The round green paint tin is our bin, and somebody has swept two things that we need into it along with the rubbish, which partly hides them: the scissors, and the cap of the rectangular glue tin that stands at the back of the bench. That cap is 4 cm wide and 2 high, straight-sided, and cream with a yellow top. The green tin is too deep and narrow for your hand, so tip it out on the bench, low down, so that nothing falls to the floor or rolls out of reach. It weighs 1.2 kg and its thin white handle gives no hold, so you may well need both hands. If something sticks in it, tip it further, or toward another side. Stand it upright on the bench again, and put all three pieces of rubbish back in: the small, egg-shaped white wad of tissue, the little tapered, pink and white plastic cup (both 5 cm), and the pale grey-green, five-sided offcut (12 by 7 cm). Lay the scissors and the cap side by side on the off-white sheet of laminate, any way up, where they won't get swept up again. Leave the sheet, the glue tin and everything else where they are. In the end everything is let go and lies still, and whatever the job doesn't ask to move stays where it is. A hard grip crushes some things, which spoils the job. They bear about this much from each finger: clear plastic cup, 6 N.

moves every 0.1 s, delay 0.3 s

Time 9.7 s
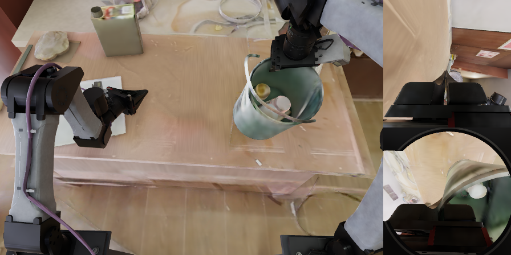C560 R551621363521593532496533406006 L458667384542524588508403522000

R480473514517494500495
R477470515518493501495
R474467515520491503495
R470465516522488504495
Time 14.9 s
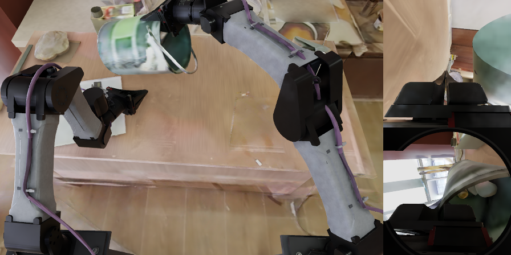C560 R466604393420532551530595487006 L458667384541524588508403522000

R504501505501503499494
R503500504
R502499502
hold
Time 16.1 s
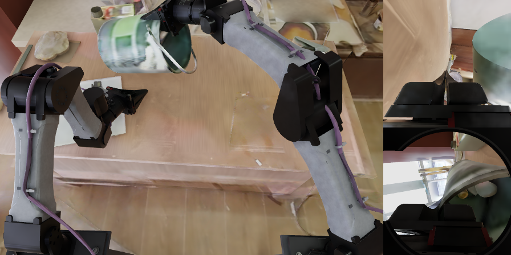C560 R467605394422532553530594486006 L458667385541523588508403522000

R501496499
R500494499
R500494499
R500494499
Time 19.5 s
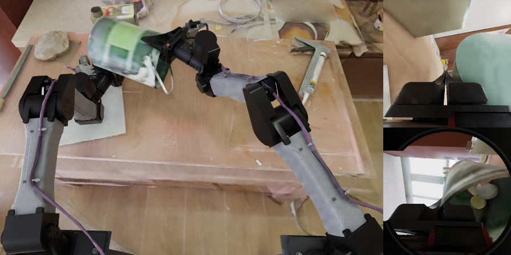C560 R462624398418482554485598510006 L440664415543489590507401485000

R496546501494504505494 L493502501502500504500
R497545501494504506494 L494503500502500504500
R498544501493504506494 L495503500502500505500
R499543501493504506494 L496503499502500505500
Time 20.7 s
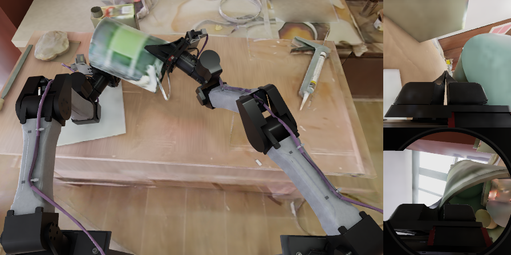C560 R464629395419466548473594522006 L438666416543491590517403481000

R516543502491505512494 L509472498507500510500
R518544503491506512494 L511461500510500512500
R521538503492506514494 L512455501512500513500
R522535503492507515494 L513453502512499513500
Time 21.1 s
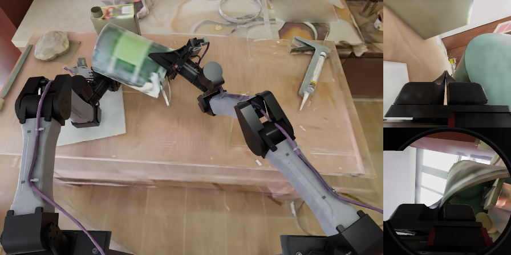C560 R467633392420460545468591525007 L438670413543495590523404483000

R522529504492507515494 L511459502510498511500
R522524505491507516494 L508466503508497509500
R516528507488507513494 L506474502506498507500
R512532509486507511494 L503482502504498505500
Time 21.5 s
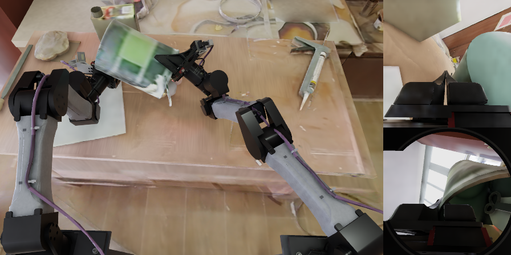C560 R472632389424448540458585532007 L440663412544494590533408477000

R508534510484507510494 L501487501503498503500
R507535510484507509494 L500489501502497502500
R507535510484507509494 L500489501502497502500
R507535510484507509494 L500489501502498502500
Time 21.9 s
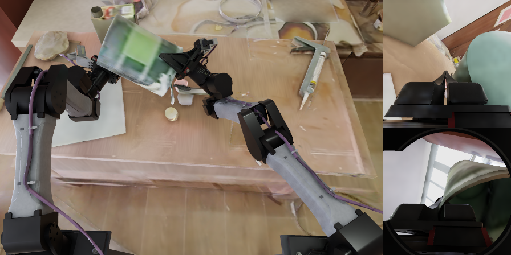C560 R475629388427443537454581536007 L442658412545492589538411473000

R507534510485508509494 L501488502502498502500
R505531510487508508494 L501488502
R504527509489507505494 L501488502
R502523508492507502494 L503488502
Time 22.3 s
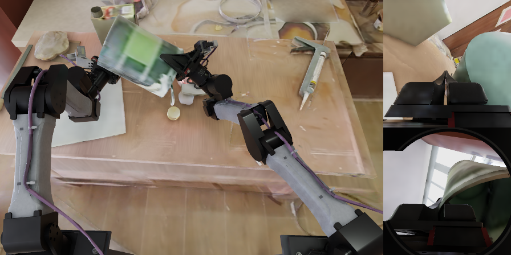C560 R476630388428442539452582533007 L441659412543493590539412474000

R501520507494506500494 L504490501
R501518506496505498494 L505492500502502499500
R500519505497504497494 L505496499501503499500
R501519504497503496494 L506498498500503499500
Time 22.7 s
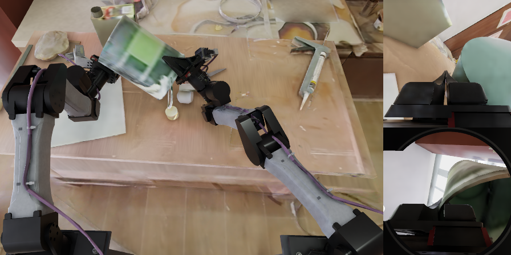C560 R477633389434440545447580529007 L440658413541493591541413474000

R500518505498502496494 L505498498500503499500
R500517505498502495494 L505498498501503499500
R499514505499501495494 L505497499501503499500
R499514505499501495494 L504497499501503499500
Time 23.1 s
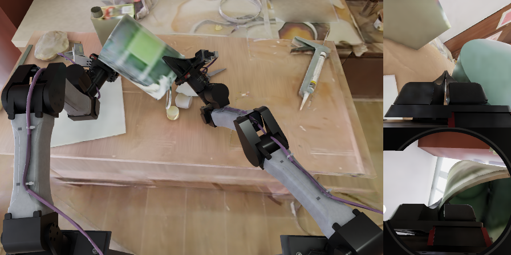C560 R477633389437438547445579529007 L440657413540493591542413475000

R499513504499501495494 L504497499501503499500
R499513504499501495494 L504497499501503499500
R499512505499501495494 L504495499501503499514
R498510505499501495494 L504493499502503499507
R497503506499501495494 L503486501503503498506
R496498507500501495494 L503479502504503498500
R495490507500501495494 L501472503505503497500
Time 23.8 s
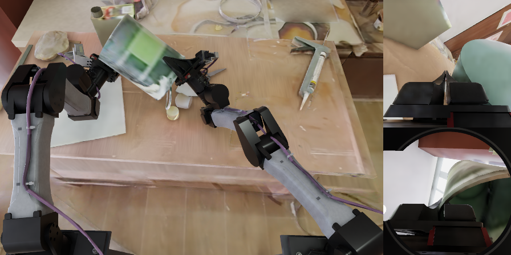C560 R477633389437438548445578529007 L440657413540493592542413475003

R494483508500501495494 L500464505506503497500
R493477509501501495494 L499457506507503496500
R493471508502501496494 L499451507509503496500
R495462506504502496494 L500450508509503495500
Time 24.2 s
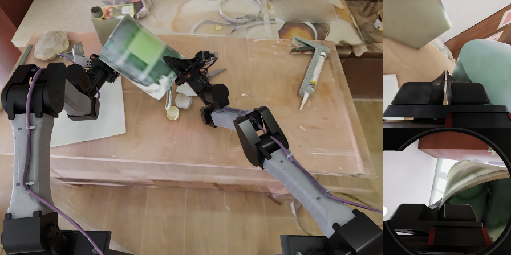C560 R477633390437440549445579527007 L440657413540493592542413476002

R496454505506502496494 L499452508508503493500
R498439504508502495494 L500462509504504489500
R500424502510503495494 L502473509501504486500
R500420504508502491494 L506481510499504484500
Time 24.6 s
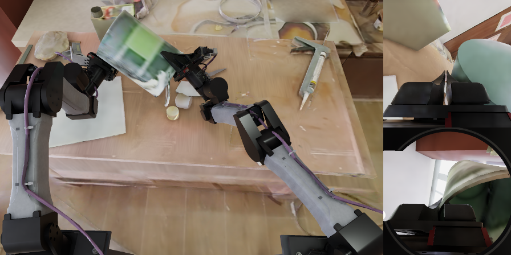C560 R476630392435443551447581524007 L438655414539492592539411476002

R499418504506500489494 L510492509496504482500
R498429505503498485494 L515500507495504482500
R497441504501497483494 L519507506493504482500
R495450502499496481494 L523517504491504482500
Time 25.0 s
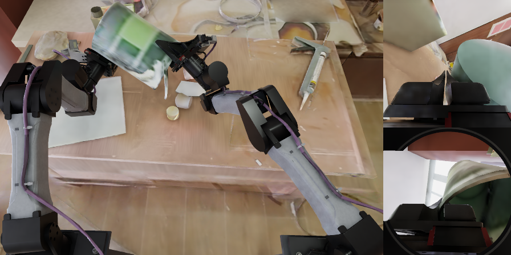C560 R473621395430452553456587521007 L438650416539489591528407477002

R493456499498495480494 L524522502491504482500
R498448495501494482494 L530524498489503483500
R503437492505493485494 L535521495489502486500
R511429490507491486494 L541519485489501492500
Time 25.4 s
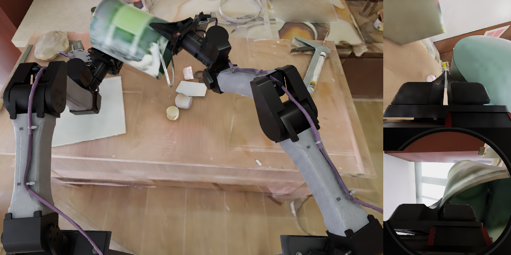C560 R470613400422476557477597508007 L443650416540489591512402483002

R514423487509489486494 L543524474487499498500
R519425485509487486494 L540522460484498505500
R525418485510486488494 L531509455484496510500
R542414483510486492494 L520495460488495514500
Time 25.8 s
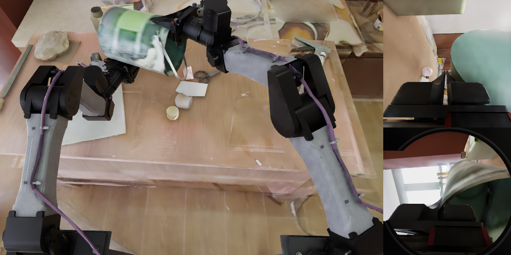C560 R471613404420507560502600492007 L456659411544497590498400498003

R555414481510485495494 L513492465491494518500
R567417477508485497494 L504499473494495521500
R573419476507486499495 L496505479496495524500
R574420474507486502495 L484509491500498529517
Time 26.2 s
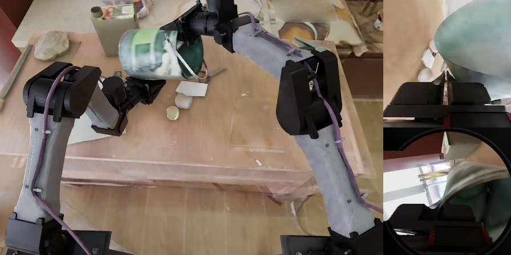C560 R479620403424537554530593478006 L475664391551521583505402521004

R573421471506487505495 L477513497502500533517
R569421467506486507495 L475515500505504536510
R565418465506485508495 L477518499505508537500
R561415463506485509495 L478520500506510538516
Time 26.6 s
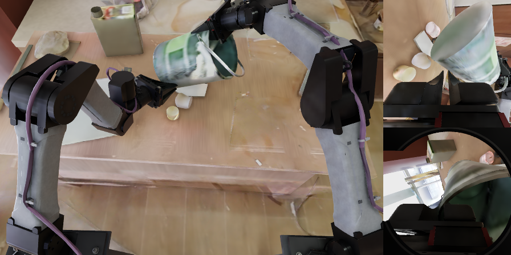C560 R503622400432555548546583469006 L483657382553531579524405522016

R559413464508486510495 L480516503507512538516
R557413463508486508495 L482510505509513538510
R554414461509486505495 L484508505510514538500
R547421452509483501495 L484508505510515538517
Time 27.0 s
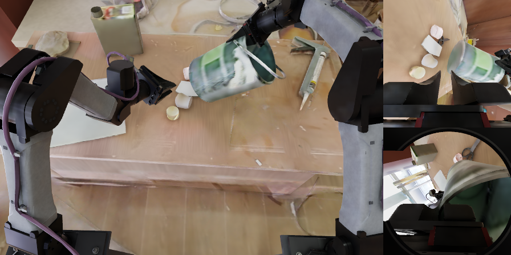C560 R528625393439569539556572459006 L482657380551543575552416513031

R540433446509481498495 L483511506509514539517
R528446446509477494495 L481511506509514539510
R519458450508475491495 L481510507509514539500
R507470465509473490495 L480508507509514539517
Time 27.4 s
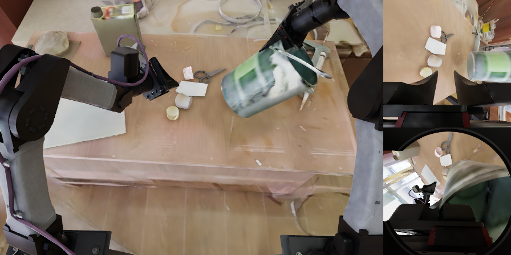C560 R548622380447581525570558457006 L483654378550552569576435494048

R501479477510473487495 L479507508509514539517
R490482488512473489495 L478507508508513537510
R483489494512474492495 L478508509508511535500
R482491498511479497495 L477510509506508529500
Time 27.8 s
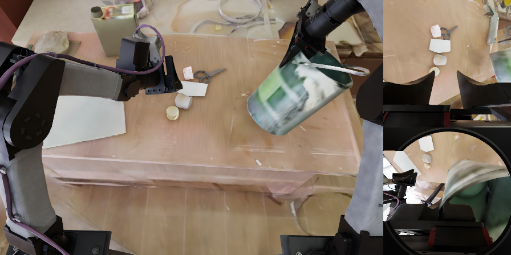C560 R557621365462592510589540476006 L484652377545561565589462474064

R484494499508483499495 L476511508504504523500
R489493499506489502495 L476512508502501517500
R494493497504492503495 L476513508501499513500
R500493495501496503495 L478513507500498511500
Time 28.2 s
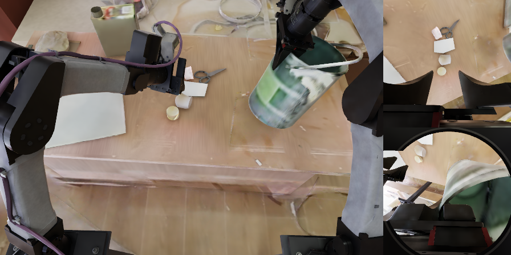C560 R551621366471595513596529505006 L485650377539566564590486459069

R503491493500498503495 L479514506499497510500
R504489492500499503495 L480514506499497509500
R504489492499499503495 L483513505499497507500
R504487492500499503495 L487513503498498505500
